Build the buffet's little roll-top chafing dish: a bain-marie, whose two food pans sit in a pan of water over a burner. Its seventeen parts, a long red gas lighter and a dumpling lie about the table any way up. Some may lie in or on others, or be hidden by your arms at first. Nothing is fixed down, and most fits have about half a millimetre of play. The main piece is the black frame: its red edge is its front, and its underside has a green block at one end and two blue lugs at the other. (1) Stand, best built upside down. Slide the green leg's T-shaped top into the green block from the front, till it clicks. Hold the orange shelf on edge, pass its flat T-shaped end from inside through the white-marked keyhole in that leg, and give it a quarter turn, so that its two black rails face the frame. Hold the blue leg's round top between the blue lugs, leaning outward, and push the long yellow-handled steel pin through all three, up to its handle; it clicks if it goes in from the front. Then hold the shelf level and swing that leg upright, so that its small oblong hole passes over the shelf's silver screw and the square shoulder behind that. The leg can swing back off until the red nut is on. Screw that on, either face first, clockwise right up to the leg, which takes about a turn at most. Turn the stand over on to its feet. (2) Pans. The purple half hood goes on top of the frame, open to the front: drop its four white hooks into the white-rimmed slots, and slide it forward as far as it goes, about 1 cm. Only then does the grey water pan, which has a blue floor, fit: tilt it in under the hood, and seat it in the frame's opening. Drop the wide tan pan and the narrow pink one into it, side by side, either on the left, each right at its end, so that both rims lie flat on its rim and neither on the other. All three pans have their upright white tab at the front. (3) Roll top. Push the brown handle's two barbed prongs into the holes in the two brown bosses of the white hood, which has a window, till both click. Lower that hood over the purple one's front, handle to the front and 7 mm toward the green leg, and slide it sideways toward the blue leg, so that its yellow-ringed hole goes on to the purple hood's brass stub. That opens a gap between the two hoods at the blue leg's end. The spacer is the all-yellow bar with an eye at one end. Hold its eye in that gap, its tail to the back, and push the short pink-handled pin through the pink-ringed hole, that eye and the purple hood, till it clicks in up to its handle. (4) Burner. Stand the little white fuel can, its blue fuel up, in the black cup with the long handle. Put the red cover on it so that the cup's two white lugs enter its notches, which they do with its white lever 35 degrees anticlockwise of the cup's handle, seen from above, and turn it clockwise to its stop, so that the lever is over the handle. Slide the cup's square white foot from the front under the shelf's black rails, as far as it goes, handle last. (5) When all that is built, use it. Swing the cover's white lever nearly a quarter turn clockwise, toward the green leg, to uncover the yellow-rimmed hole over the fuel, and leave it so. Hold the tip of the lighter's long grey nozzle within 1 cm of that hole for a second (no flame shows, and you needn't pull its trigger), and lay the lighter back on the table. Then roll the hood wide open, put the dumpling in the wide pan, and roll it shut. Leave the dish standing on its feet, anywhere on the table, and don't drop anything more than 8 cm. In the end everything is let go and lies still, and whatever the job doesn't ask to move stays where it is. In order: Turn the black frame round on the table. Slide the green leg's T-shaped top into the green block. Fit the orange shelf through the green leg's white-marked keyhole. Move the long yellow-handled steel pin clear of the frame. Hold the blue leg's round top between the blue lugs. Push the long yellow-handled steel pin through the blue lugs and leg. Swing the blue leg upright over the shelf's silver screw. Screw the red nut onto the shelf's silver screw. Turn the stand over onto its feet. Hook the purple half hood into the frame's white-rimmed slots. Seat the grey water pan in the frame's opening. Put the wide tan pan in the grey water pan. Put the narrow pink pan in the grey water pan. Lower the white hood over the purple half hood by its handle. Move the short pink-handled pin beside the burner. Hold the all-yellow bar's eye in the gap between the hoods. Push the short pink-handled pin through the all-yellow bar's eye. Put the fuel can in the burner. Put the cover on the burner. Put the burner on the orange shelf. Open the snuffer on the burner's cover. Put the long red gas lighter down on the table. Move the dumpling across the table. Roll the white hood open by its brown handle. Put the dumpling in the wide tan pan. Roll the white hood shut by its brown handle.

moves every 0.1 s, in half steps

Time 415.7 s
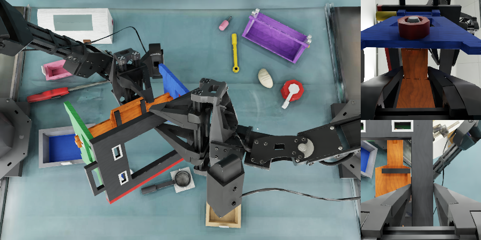C576 R486619280406525525495421561026 L486645292556452433496417556029

hold
hold
hold
L500502500500500500519
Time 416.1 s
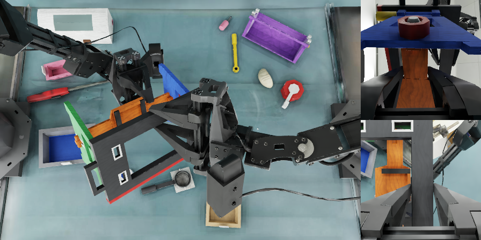C576 R486619280406525525495421561026 L486645292556452433496417556030

L500502500500500500519
L500502500500500500516
hold
L501504498
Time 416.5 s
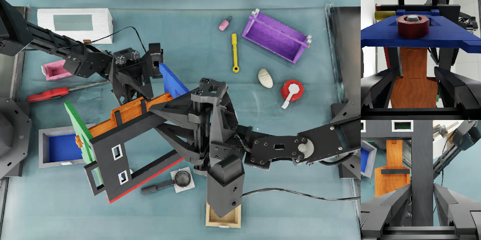C576 R486619280406525525495420560026 L486645292556452433496417556047

L501504498
L500504497
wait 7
L486516517
L470530535
L461538549505498503500
L461542553513498506500
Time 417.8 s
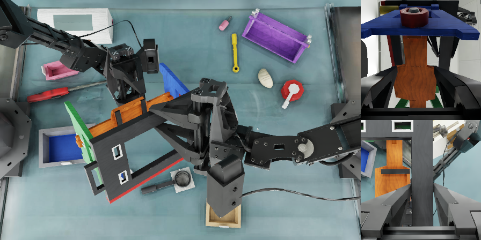C576 R486619280406525525495420560026 L481648297555454431496416553047

L468534539525500510500
L476528524534502514500
L480520515541504514500
L481512513545504512500
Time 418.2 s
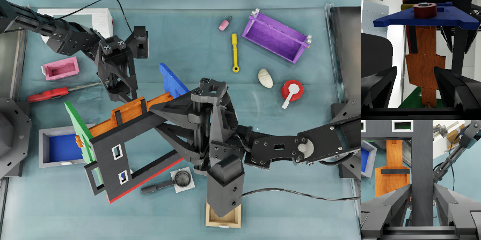C576 R486619280406525525495420560026 L476653300557473422505407535047

R527486504490512500490 L481512516544504511500
R553470508480524501490 L481512516542504510500
R550466501483520503490 L489506516530502506500
R556456497482520505490 L490504518531500507500
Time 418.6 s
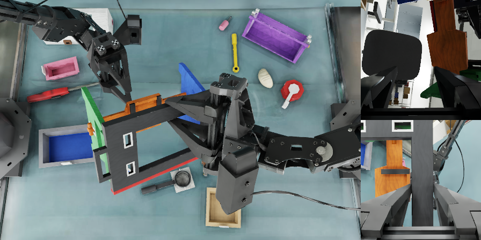C576 R493616283410527534503426567026 L473655302555495417512402514047

R562458502478524504490 L490506518535502510500
R550464501483520503490 L493504517529500508500
R554458503481522503490 L492506519530500506500
R559452510477526506490 L487506518534502507500
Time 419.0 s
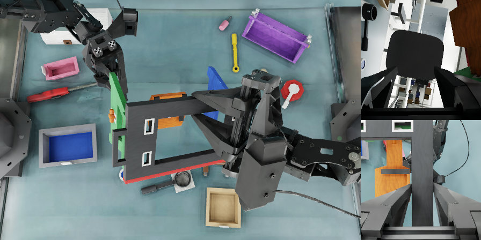C576 R503613285417532545513433573026 L470656303553513416518402496047

R547452506483520507490 L490504518528502505500
R549450510480522508490 L492504519530500506500
R555450516478526507490 L491506520536500508500
R544456511481520506490 L493502520530500506500
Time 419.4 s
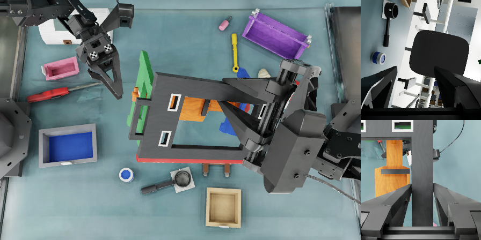C576 R513607288424537553526442577026 L467658304550531419522405478047

R546456518480522508490 L491502520530500506500
R552460527477526508490 L488506521534500507500
R541462521483520507490 L492502519528500505500
R538472534483522507490 L493502517530502506500
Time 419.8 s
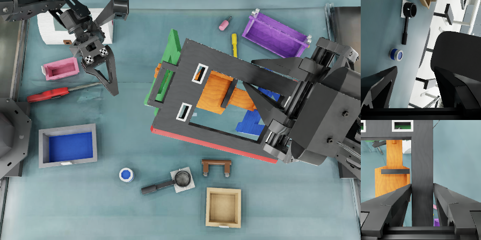C576 R522603293431542560538451578026 L464658305547547425526412461047

R537484548478526507490 L487506515535502510500
R529486542483522507490 L492504514527500507500
R516502550481526506490 L494504513530502506500
R504524554478528507490 L489508512535502510500
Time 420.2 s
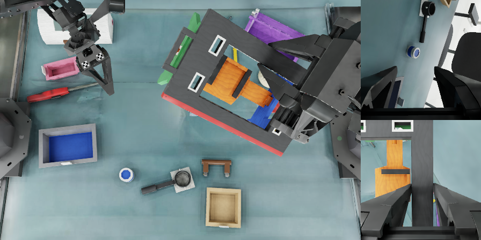C576 R527604300440548564551461577026 L462659307543562434530422445047

R498520545484522506490 L493504510527502507500
R487536542485524504490 L490506508527502507500
R478556536482526502490 L485510511532502510500
R478550528486520500490 L489508509526500508500
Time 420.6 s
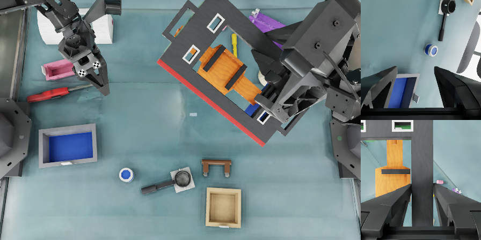C576 R527610308448554567564472572026 L459659308538575446532435431047

R475556529484522499490 L489508509528502509500
R469564527480526501490 L485510511534502511500
R474552523486522500490 L489508509527502507500
R470548523484522501490 L490508508529502508500
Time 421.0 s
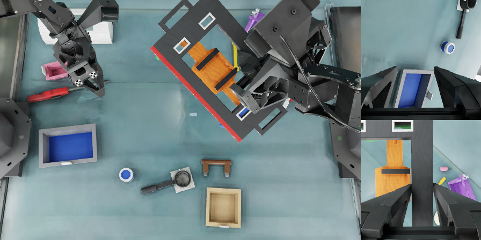C576 R525620312458561567572478565026 L456660309533584458533448421047

R463554521481526503490 L485510511532502510500
R469542517485522504490 L491508509526502508500
R467544519485524504490 L490508510529502508500
R462552520481526506490 L486510512535502510500
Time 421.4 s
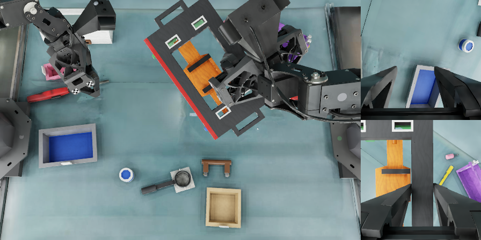C576 R521630314468568566582485556026 L453661310528592472534463413047

R467542516485520504490 L490508510527502507500
R466544518482522505490 L490508510529504508500
R460552516479528505490 L485508514532502510500
R465542515485522504490 L490506510527502507500
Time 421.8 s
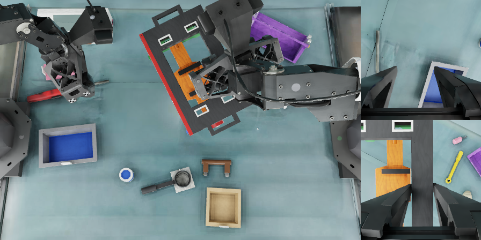C576 R516641317478576561590492542026 L450661310521597491534484407047

R465544515485524504490 L492508511529504508500
R461552514481528506490 L490510515535502510500
R468542511484522506490 L494510513529502508500
R474538513487518505490 L501506508515504503500
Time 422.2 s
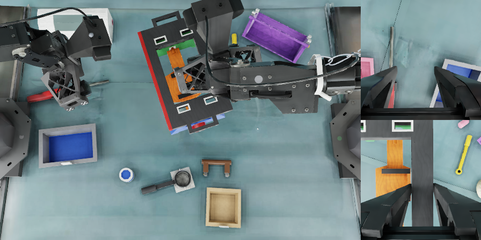C576 R512651319486582556596496529026 L447662311516598506532500405047

R473534510489516505490 L505504511507500500500
R473534508489514505490 L506504509
R477526508492512504490 L505504506
R483520507497508505490 L507504505
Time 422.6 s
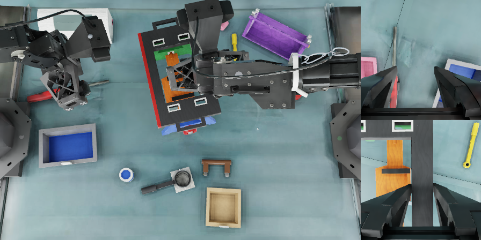C576 R510658319491585552598498521026 L447662311516598508532502405047

R487516505 L507506505
R489512505 L508506506
R492512504 L508504506
R497516505 L507506505
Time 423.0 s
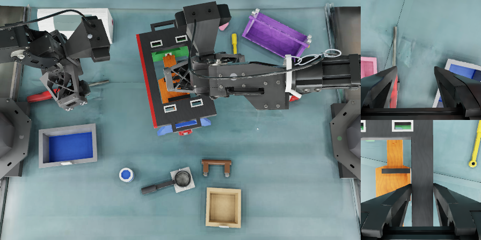C576 R508660319490585551598500520026 L447662311516598508532502405047

R499516504 L508504506
R499516504 L508504506
R501512506 L508504506
R499506504 L508504506
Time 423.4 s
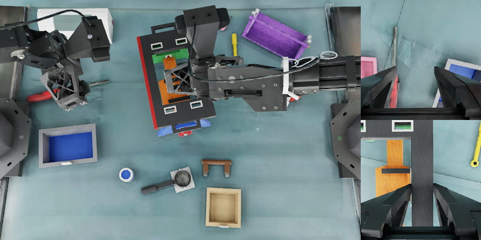C576 R508663319490585551598500520026 L447662312516598508532502405047

R499502504 L508504506
R499502504 L507504505
R499502504 L508502503
R499502504 L504502501
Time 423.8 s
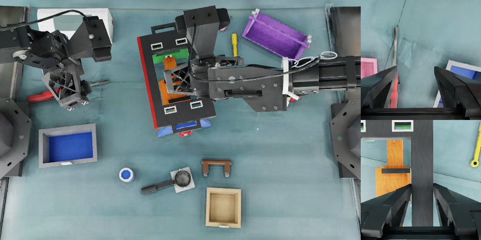C576 R508663319490585551598500520026 L447663312516598508533503406047

R499502504 L506500502
R501502506 L503500502
R501500506 L504500501
R501500506 L503500502
R499500504 L503500502
R499500504 L503498502
R499500504 L504500501
R499498504 L504500501
R499498504 L503498502
R499508504 L503500502
R498516506499500502490
R499516504 L503500502
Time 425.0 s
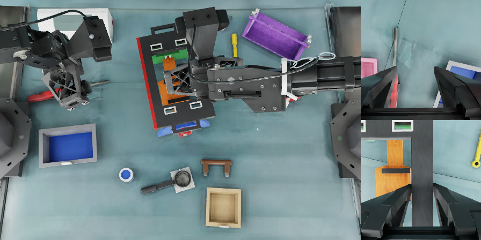C576 R508664319489585551598500521026 L447663312516598508533503406047

R501514506 L504500501
R499516504 L504500501
R500518503
R499518504
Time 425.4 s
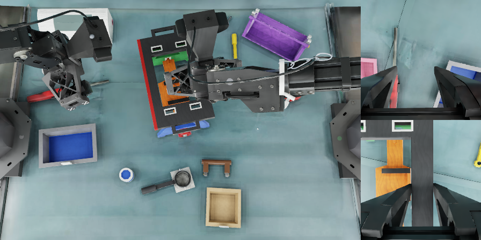C576 R508667320489585551598501520026 L447663312516598508533503406047

R499518504
R499516504499500502490 L504498501
R499510504 L504498501
R499506504 L503496502
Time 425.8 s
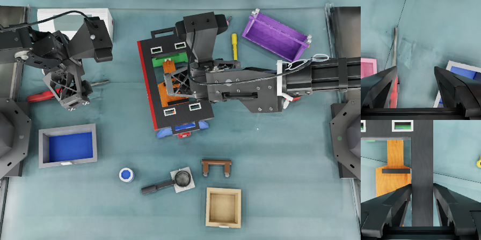C576 R507669320488586550598501521026 L447663312516598508533503406047

R502504504 L503496502
R502504501 L503496502
R502504504 L503496502
R503504502 L503496502
R500504503 L503496502
R500504503 L503496502
R503504502
R502502504
R502502504
R503504502
R502504501
R503504502 L507500490498500486460
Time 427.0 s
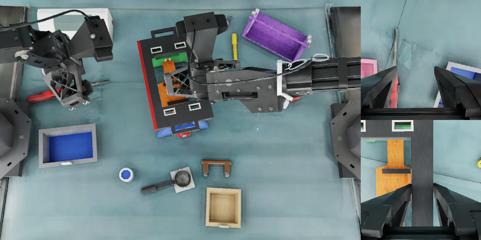C576 R507669320488586550598502521026 L448663312516598508533503406047

R503504502 L515502481495498469460
R503504502 L517504473496498461466
R503504502 L513506470495496458486
R500502503 L513508468495496458500
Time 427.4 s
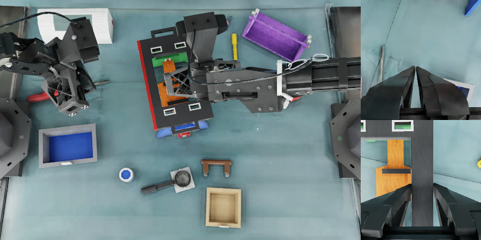C576 R507669320488586550598502521026 L452662308541591507534492406000

L512510465497498459500
L515510461497498459500
L517510458497498459500
L519512455499496460500
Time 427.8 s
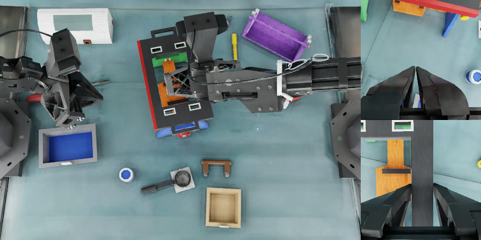C576 R507669320488586550598502521026 L457662302564577507531482407000

L523512453501498460500
L531514446506498460500
L537518443511494464500
L540524450519490472500
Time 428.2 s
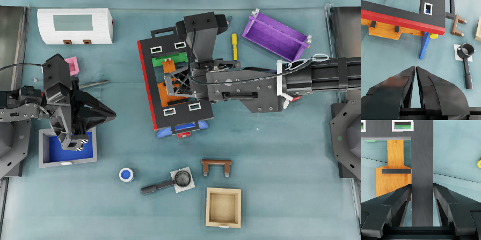C576 R507669320488586550598502521026 L463661293580559509527478406000

L535528464523486482500
L521526480519486491500
L520520492520486492500
L523514494522486493500
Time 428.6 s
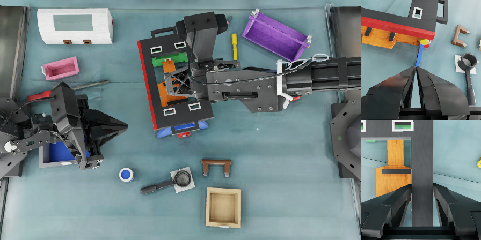C576 R507669320488586550598502521026 L469665288584550522533486406000

L523510494522488496500
R502504501 L517506497517490497500
L514506500515490496500
L512506504515490496500
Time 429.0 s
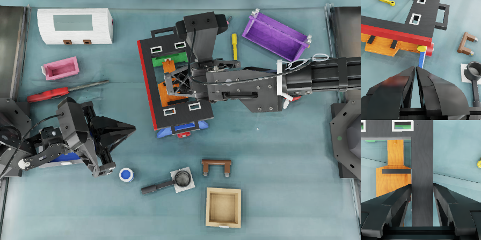C576 R507669320488586550598502521026 L473666287583545533539495408000

L512506501517490497500
L512506501516490499500
L512506501516490499500
L505504503510494500500
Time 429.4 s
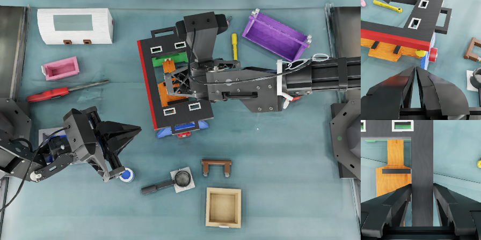C576 R507669320488586550598502521026 L476667286581540542545502411000

L500502503506498499500
hold
L496500502
hold
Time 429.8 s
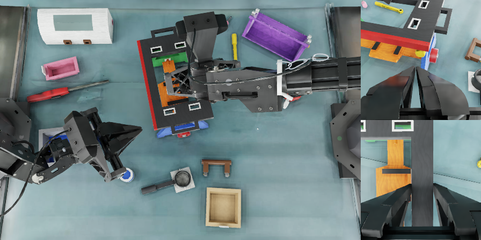C576 R507669320488586550598502521026 L477667286581539543546503411000

hold
L498500503
L498500503
hold
L510506507
L520510514502504501500
L519510515
L519510515
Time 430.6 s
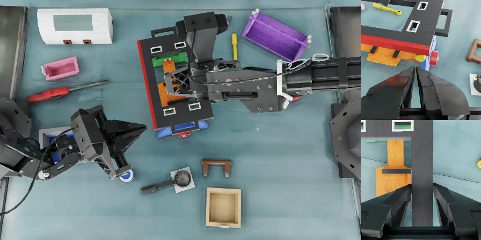C576 R507669320488586550598502521026 L479669288582539542544504410000

L518508510
L516506511
L515504510
L514504508
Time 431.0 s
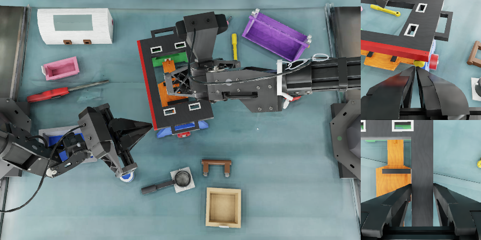C576 R507669320488586550598502521026 L482670289582539542544504410000

L515502506
L516502509
L509500509
L506498509
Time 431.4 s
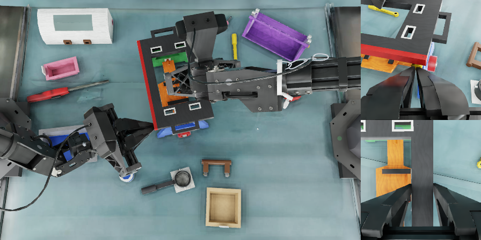C576 R507669320488586550598502521026 L484670289582539542544504410000

L504498508
L504498508
L504498508
L503498507
L503498507
L503498507
L503498507
L503498507
L503498507
L503498507
L503498507
R501500498500502500519 L490496503
